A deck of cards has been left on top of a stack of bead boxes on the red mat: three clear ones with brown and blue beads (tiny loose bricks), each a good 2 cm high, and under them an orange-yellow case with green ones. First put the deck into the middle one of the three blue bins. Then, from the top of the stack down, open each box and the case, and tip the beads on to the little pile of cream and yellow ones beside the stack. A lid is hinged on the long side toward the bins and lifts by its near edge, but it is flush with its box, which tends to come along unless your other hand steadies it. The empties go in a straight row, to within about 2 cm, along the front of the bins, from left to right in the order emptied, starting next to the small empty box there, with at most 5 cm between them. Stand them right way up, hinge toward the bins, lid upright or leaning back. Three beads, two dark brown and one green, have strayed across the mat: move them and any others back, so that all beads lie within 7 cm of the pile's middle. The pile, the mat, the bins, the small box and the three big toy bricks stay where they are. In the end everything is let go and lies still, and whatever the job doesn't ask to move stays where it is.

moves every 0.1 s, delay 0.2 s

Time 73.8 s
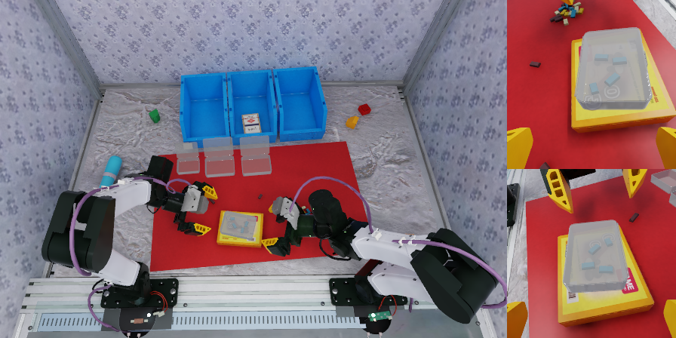C560 R505720332411543515521511597093 L471723341584554491482511402087

R491501505503502502500 L510490488500503494500
R492502505503503501500 L509490488500503494500
R491501505503502501500 L509490489500503494500
R492500506503503501500 L509489490499503495500
R495499508503504501500 L508488491499502495500
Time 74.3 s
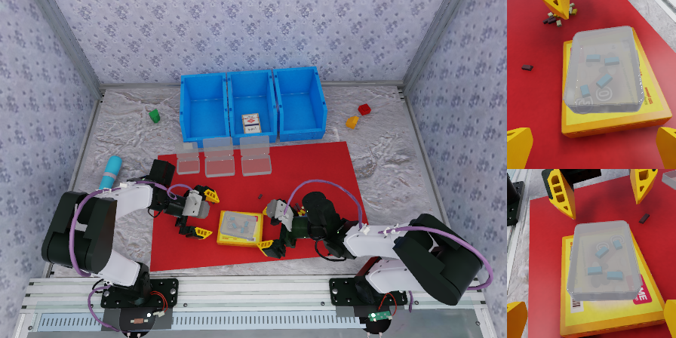C560 R501723330410542512518511598093 L472725339584553490480514403087

R496497508503504501500 L507488491498502495500
R498496508503504501500 L506488492498502495500
R498497508502504501500 L506487492497502495500
R498498508502504501500 L506487492497502495500
R498498507502504501500 L506488493498501496500
